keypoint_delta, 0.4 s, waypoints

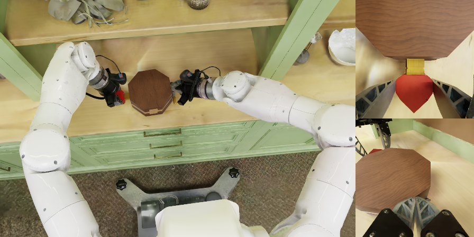R -16 967 483, -70 62 36, 46 0 89, 0. L -224 992 453, 26 96 4, 18 -1 -98, 50. Camera 1233, 0 94 34, 100 0 0

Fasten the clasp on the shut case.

R500500500500500500500500500 L509500501493500541508499459
